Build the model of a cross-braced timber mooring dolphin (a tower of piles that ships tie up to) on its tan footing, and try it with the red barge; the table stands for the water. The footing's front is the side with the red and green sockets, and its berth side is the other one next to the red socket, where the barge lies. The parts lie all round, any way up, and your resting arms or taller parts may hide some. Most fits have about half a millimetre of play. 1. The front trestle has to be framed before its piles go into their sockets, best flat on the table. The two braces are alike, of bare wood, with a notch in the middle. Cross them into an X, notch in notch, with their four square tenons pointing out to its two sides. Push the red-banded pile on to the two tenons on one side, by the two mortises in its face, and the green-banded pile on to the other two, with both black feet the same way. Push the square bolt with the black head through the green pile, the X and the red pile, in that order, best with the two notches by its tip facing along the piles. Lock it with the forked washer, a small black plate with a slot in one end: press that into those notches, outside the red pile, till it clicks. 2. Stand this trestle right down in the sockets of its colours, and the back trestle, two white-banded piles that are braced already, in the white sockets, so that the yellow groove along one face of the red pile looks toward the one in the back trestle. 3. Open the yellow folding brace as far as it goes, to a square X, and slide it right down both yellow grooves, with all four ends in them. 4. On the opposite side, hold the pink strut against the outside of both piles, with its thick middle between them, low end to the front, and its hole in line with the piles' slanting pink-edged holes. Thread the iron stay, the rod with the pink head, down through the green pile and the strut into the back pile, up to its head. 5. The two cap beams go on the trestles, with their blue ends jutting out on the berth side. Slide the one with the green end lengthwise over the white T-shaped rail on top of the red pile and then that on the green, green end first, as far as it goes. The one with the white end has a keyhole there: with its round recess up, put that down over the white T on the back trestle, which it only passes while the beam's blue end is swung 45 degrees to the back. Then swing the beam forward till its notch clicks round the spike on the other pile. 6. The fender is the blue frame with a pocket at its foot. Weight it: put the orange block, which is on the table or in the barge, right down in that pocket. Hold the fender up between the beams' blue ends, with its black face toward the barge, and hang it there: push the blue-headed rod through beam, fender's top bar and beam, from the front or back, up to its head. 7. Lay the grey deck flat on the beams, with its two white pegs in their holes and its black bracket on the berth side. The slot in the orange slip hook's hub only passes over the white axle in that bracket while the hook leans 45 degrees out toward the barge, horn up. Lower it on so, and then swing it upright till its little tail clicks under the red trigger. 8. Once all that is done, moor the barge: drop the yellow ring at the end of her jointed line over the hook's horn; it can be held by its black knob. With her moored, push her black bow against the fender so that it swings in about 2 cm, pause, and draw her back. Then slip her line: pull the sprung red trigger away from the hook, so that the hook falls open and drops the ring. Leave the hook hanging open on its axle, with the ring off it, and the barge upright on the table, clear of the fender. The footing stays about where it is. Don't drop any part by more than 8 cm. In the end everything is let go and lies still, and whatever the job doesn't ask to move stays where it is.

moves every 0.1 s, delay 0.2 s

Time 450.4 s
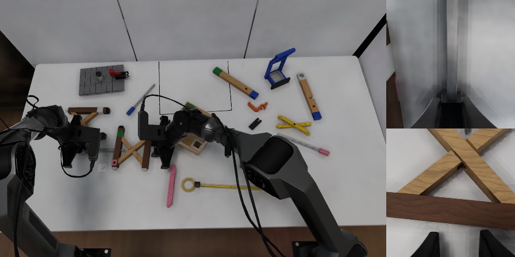C564 R468712333450586497495500600029 L412714334499600500498500400014

L514502498
L514502498
L515501498
L514501498
L514502498
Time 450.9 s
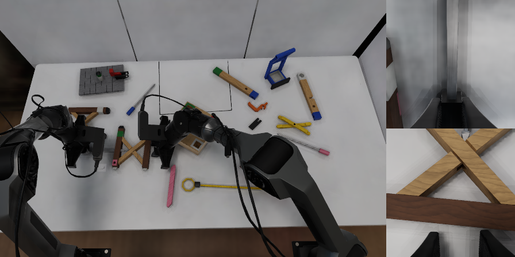C564 R468712333450586497495500600029 L416714334499600499498499400014

L514501499
L514501499
L515501499502500500490
L515501499
L515501499
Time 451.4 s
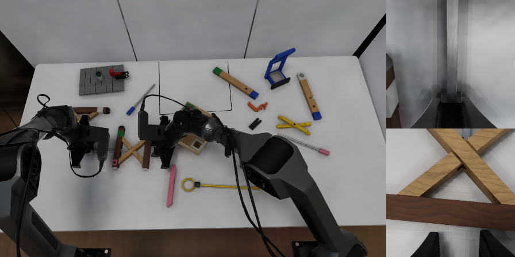C564 R468712333450586497495500600029 L419714334499600499499499400014

L512501500
L511501500
L512501500
L514501501
L512501501
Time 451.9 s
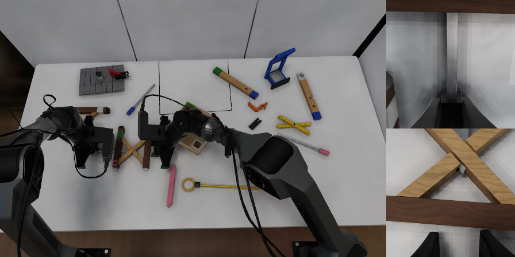C564 R468712333450586497495500600029 L422714334499600499499499400014

L512501501
L513501501
L514501501
L513501501
L513501501
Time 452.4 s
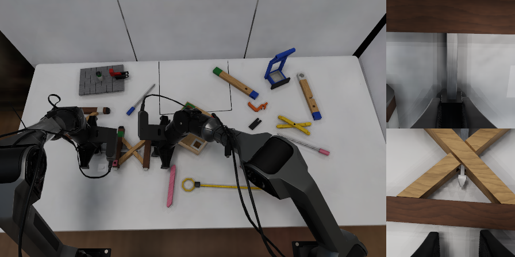C564 R468712334450586497495500600029 L425714333499600499500499400014

L514501501
L516501501
L514501501
L513501501
L514501501
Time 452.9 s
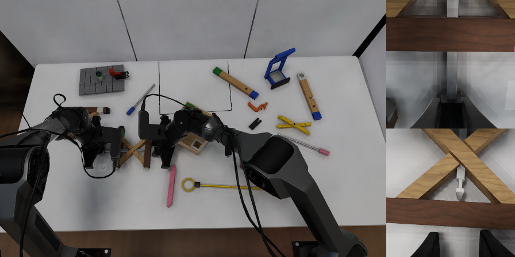C564 R468712334450586497495500600029 L427714333499600499500499400014

L516501501
L514501501
L514501501
L516501501
L517501501
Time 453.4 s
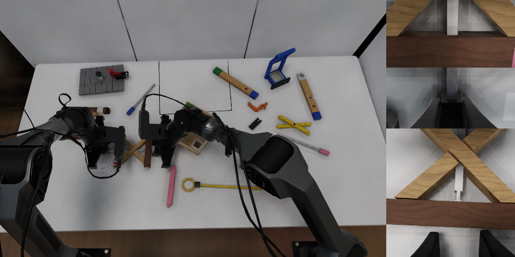C564 R468712334450586497495500600029 L430714333499600499500499400014

L514501501
L513501502
L514501502
L516501502
L514501502
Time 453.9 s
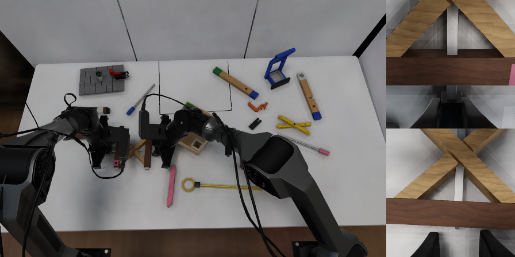C564 R468712334450587497495500600029 L433714333499600499500499400014

L515502502
L516501502
L517501502
L516502502
L516502502
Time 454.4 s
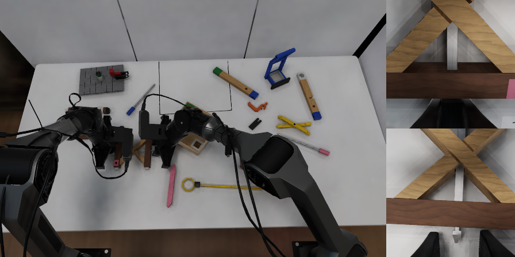C564 R468712334450587497495500600029 L436714333498600499500499400014

L517501502
L520501502
L520502502
L522502502501503498490
R498498499 L524501503502503497490
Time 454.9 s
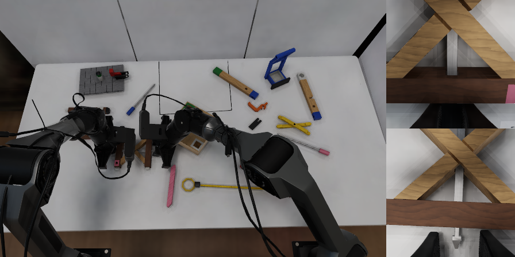C564 R469712334450587497496501600029 L437714333497600499501499400014

R498498499 L524501503502503497490
R497498499 L526501503502504496490
R497499498 L528501503502504496490
R497498498 L531501503503505496490
R497498498 L500500500500500500490
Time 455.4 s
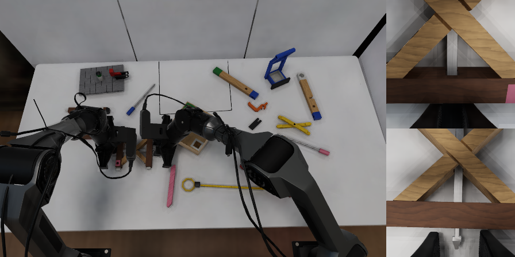C564 R469712334451587497496501600029 L437714333497600498502498400014

R496498498 L500500500
R496498498 L503500500
R496498498 L503500500
R504496500500500500500 L503500501
R512493502 L503500501
R516491501 L503500501
R519490503 L503500501
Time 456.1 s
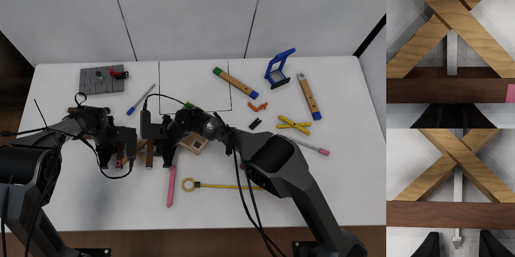C564 R469712334451587497495501600029 L437714333497600498502498400014

R524489506500500499500 L504500501
R527487508500500498500 L504500501
R535481508502499496500 L503500501
R540476506503497495500 L503500501
R550472502506492491500 L504500501
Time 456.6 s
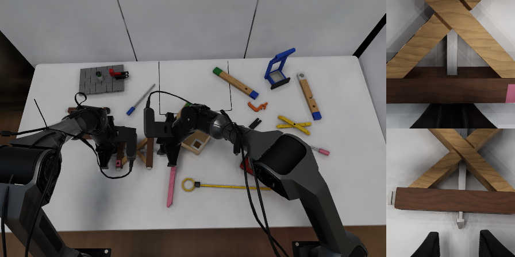C564 R474705334449586498494499600029 L437714333497600498502498400014

R557469500508489488500 L503500501
R568469497512484481500 L503500501
R575470495514480476500 L503500501
R580478499516478469500 L504500501
R582484504517478464500 L504500501
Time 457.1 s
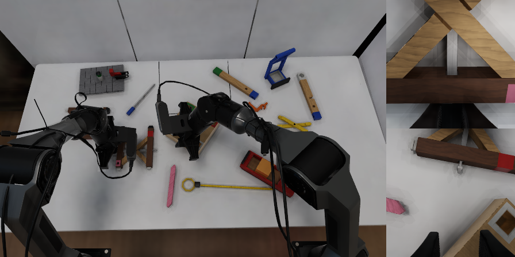C564 R492690333462593504475486596029 L437714333497600498502498400014

R583493513517481460500 L503500501
R582499521517484459500 L503500501
R579510528514488459500 L503500501
R578518532512491459500 L503500501
R570528528508495465500 L503500501
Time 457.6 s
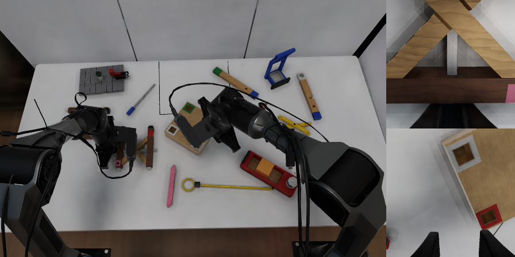C564 R520686339505597525441483579029 L437714333497600498502498400014

R562537522504497471500 L503500501
R549539516501499481500 L503500501
R539536515500501489500 L503500501
R527523511500502494500 L503500501
R520513507500502496500 L503500501
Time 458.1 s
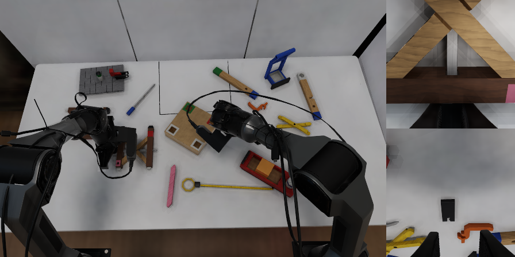C564 R537697346533588534431498572029 L437714333497600498502498400014

R516506504500502497500 L503500501
R515504502500502497500 L504500501
R515504501499503497500 L504500501
R515504501499503496500 L503500501
R513503501499502497500 L503500501
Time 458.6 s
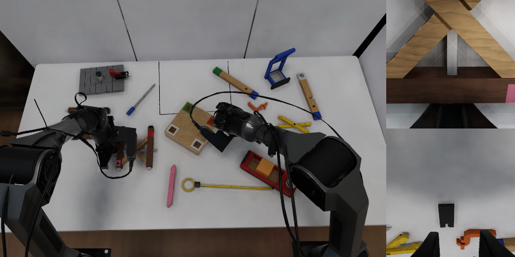C564 R540701349533588535431498572029 L437714333497600498502498400014

R510502500499502497500 L503500501
R506501499 L503500501
R503501499 L503500501
L503500501
L503500501
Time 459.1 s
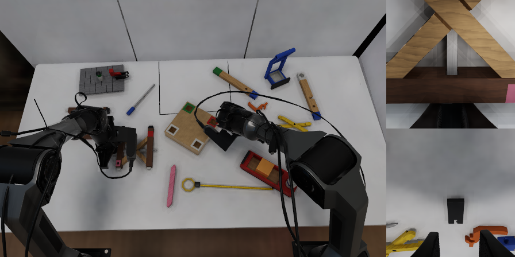C564 R543702349536587533432500574029 L437714333497600498502498400014

L503500501
L503500501
R500502501500500500519 L503500501
R502504502500500500519 L503500501
R502505503500500500509 L503500501
R503506504 L503500501
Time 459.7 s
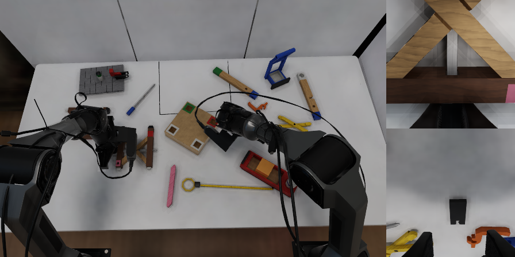C564 R543702349537587533432501574047 L437714333497600498502498400014

R502507505 L503500501
R500507505 L504500501
R500507505 L503500501
R500507505 L503500501
R500507504 L503500501
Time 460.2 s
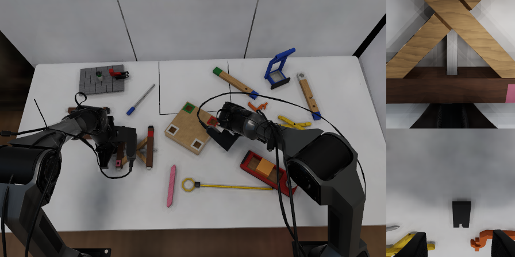C564 R545705350538587532433502574048 L437714333497600498502498400014

R501507504502499502500 L503500501
R501508504 L503500501
R501508504 L503500501
R501508504 L503500501
R501508504 L504500501
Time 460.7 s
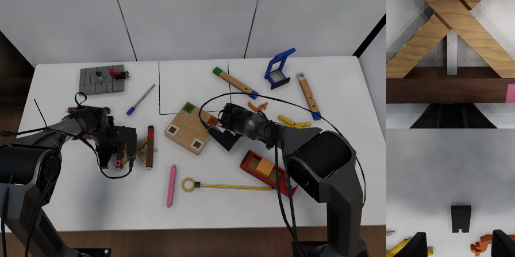C564 R546707351538586534433501574048 L437714333497600498502498400014

R501507504 L503500501
R501507504 L503500501
R501508504 L504500501
R501507504 L503500501
R501508504 L503500501
